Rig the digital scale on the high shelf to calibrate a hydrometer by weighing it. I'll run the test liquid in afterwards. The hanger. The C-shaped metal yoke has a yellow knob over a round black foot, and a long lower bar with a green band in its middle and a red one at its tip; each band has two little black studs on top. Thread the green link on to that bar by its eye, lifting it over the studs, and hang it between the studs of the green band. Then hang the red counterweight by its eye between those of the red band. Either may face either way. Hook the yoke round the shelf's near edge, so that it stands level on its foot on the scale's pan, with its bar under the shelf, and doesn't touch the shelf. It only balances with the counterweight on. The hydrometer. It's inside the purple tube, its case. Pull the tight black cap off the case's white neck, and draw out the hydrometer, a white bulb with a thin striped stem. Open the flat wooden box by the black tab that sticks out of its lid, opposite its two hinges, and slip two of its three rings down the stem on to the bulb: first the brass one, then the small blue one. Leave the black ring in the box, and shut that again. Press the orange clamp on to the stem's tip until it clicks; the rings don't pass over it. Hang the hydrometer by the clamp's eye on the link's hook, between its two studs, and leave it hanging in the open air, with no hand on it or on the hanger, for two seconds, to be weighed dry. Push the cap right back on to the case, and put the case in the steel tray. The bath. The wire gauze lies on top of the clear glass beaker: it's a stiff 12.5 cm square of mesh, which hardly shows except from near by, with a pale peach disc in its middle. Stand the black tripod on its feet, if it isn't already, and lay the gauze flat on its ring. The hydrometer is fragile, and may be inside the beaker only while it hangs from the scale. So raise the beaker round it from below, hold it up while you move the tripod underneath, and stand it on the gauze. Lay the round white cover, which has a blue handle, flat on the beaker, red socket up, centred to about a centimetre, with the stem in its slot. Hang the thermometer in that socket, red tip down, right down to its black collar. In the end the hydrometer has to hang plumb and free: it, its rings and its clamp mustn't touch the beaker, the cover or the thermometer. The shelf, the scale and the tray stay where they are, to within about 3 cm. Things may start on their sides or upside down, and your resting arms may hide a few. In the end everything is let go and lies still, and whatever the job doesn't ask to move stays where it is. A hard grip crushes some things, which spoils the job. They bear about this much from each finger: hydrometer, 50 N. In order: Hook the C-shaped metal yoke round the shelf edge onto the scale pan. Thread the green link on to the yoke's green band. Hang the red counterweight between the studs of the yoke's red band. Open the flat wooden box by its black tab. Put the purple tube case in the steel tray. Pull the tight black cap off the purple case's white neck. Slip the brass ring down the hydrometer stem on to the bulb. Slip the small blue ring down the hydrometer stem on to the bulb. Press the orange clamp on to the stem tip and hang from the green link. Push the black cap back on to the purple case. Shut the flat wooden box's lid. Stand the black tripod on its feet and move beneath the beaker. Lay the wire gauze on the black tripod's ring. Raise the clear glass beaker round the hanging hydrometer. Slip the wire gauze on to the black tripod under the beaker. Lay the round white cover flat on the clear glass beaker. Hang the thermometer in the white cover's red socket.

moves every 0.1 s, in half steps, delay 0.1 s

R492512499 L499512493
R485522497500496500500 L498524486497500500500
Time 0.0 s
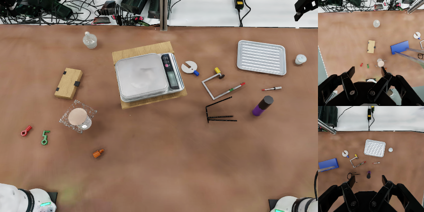C566 R628643393499600509600501501088e636589268 L377636388506600493600493494088e373591278

R469544498499494498494 L495550470493500501500
R455562496500492497494 L495568457493498501500
R452566496500490497494 L493570451494498502500
R449572496500490494494 L492574441494498502491
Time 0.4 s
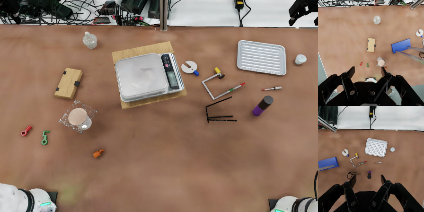C566 R625647392498600508600501503083e636589268 L377641387506599489600493494088e373591277

R451574495500490494494 L490572435494498502491
R451576495502490493494 L488574431493498504491
R465558496502492493500 L489556444
R465560496502494493494 L487558445495498504500
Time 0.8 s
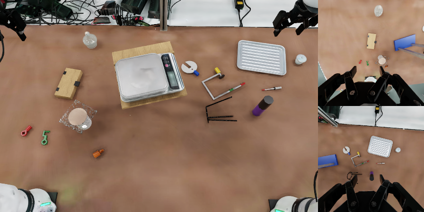C566 R616660391499600507599501510077e634590268 L377654379506598483600493495079e373589272

R464560494502494493495 L485562445495498504500
R456568495502492493495 L483572441495498504500
R465556496502494493500 L484558450
R463560497502494493494 L484560448497500505492
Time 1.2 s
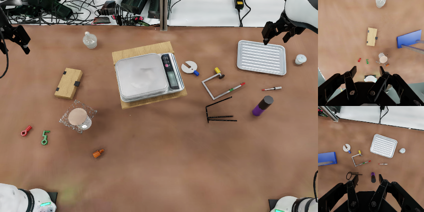C566 R609669390499600506599500515071e633590269 L376665373506598479600493496079e373588269

R462562498503494492494 L485560445497500505492
R455570499503494492495 L486568441494500505492
R462556498503496495500 L487554451
R461560497503496495494 L486558449497498505500
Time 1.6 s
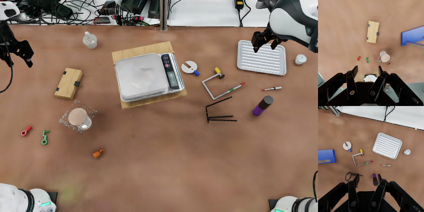C566 R603678390501600506598498520065e631591271 L375675366505596474600494497071e373587266

R462562498502494493494 L484560448497498505500
R456568498502494493495 L483568443494498505500
R463556500502496493500 L485552452497498505500
R460560500503496495495 L485556452497498505492
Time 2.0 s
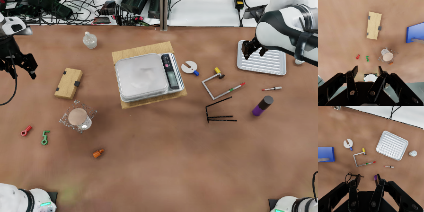C566 R597687389502600505597497524060e630592274 L375685360504595470600495497071e373587265

R459562501503494495494 L484558450497498505492
R455570499503492492495 L485566445495498507492
R465556499502494493500 L485552455497498505500
R460558500503496495495 L485556452497498505500
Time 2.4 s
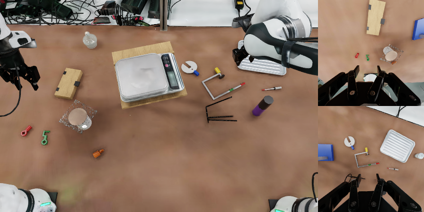C566 R590697388503600505596495529054e627594278 L374695353504594466600495498063e373587265

R459560501503494495494 L485560452497498505500
R453568501505494493495 L484570448494498505500
R463556500503496495500 L485556458497498505500
R460560500503496495495 L485560458494498505492
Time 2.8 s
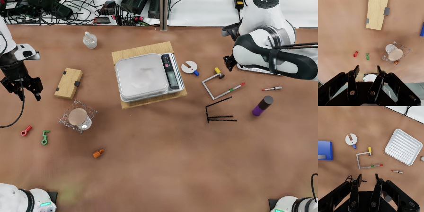C566 R585705388504600504595494532049e625596281 L373704348503593463600496498063e373587265

R459560501503494495495 L483564459494498505492
R456564501503492495495 L484574456492498506492
R450570500503492495500 L484584453492496506500
R446574501503492495500 L484588450491496505500
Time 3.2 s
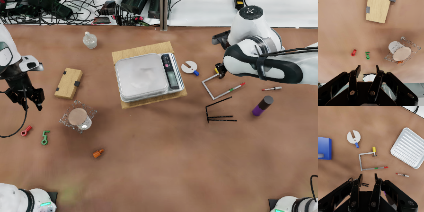C566 R578715387506600504593493537044e622599286 L372714340503591459600497499055e373588267

R451564505503494495500 L484578456491498505500
R453560506503494495492 L483574459491498505494
R457552511503496495492 L484566463494498505494
R459546514503496495493 L486558468494498505494
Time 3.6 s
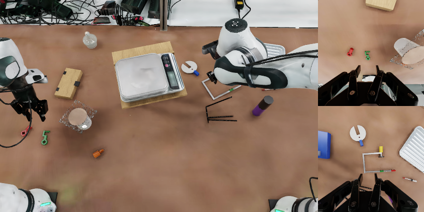C566 R571726384508600504591492541040e618603290 L372726333502589454600497500053e373589272

R463538516505496496500 L485550470497498505500
R469532516 L486542475497500505500
R475524516 L486534480
R479518515503500497500 L487526485
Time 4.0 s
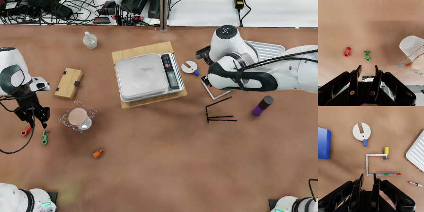C566 R567733384508600504589491544036e615607293 L371734328502587451600498500049e372590276

R482512516 L487522488498498504500
R482510516 L488520489
R483510514505500496500 L488520489
R485508513 L488516492
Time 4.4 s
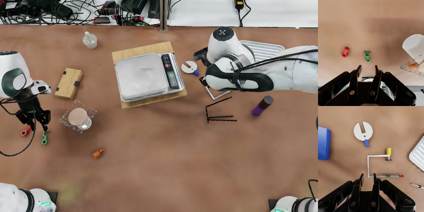C566 R565735384509600503589491545036e614608295 L371737327502587450600498501049e372591278

R486508512 L488514492
R486508512 L489512493500500506500
R488506513 L488510495
R489504515 L489508496
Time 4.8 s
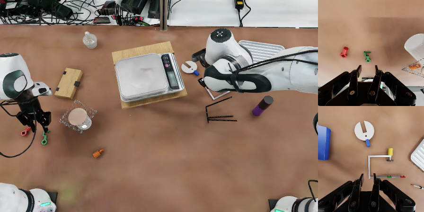C566 R564736384509600503588490546036e613609296 L371739325502586449600498501049e372591279

R490502513 L490508498
R492500515 L490506498
R492498515 L492504499
R492498515 L492504499
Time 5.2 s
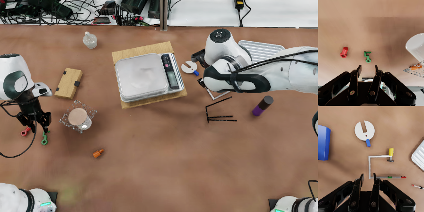C566 R564737384509600503588490546036e613609296 L371739325502586449600499501049e372591279

R493498514 L492504499
R493500514 L492504499
R492500512 L492504499
R492500512 L492504499
R493500514 L493502498
R493500514 L496502498
R493500514
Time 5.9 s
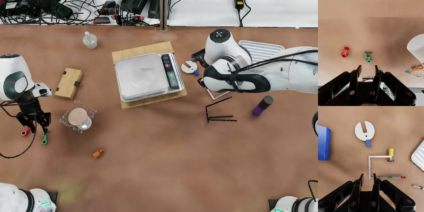C566 R564737384509600503588490546036e613609296 L370740325500586449600500501049e372591279

R493500514
R493500514
R493500511
R494500508
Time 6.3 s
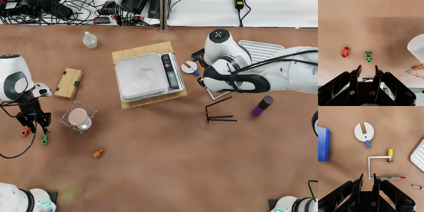C566 R564737385510599505589489545036e613610296 L370740325500586449600500501049e372591279

R497500503
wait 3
R501504502 L500506494
R503512503 L499512490
R503528503 L500528479
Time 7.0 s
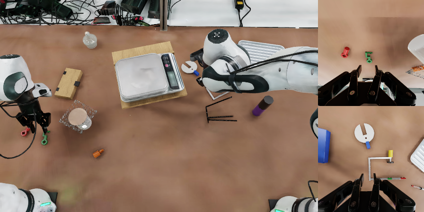C566 R563737386510599505589489545036e612610297 L369740325500586450600501501049e372591280

R505544503 L501544467
R508558506 L501550465
R509560508 L501550465
R509552508500498500500 L501540473
